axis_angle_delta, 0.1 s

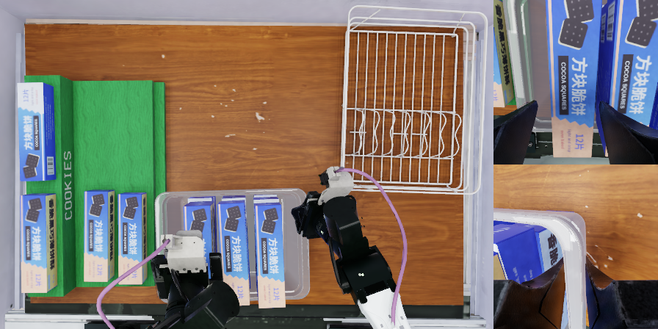R 338 -115 105, 44 38 -81, 3 -91 -41, 17. L 242 106 225, 49 3 -87, 5 -100 -1, 67. Camera 452 8 971, -2 0 -100, 2 -100 0

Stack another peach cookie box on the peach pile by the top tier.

right gripper: 0.1
left position: 0.8 -0.5 -2.0; rotation: 0.48 0.79 -0.39 0.5; gripper: 6.8
